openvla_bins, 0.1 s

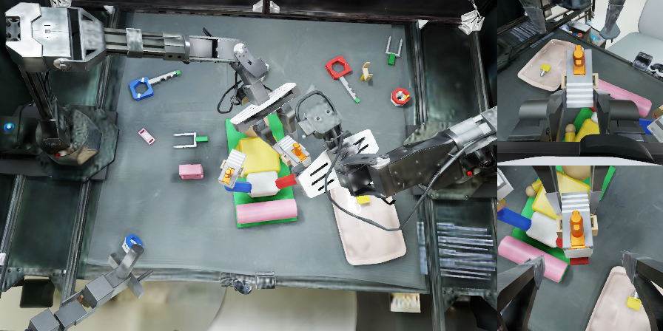R 122 -13 706, -29 -16 94, 83 -54 17, 70. L 80 -44 776, 47 78 40, -81 57 -15, 31. Camera 909, 1 -28 -96

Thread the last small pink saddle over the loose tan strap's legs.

128 128 128 128 128 128 255 128 128 128 128 128 128 0
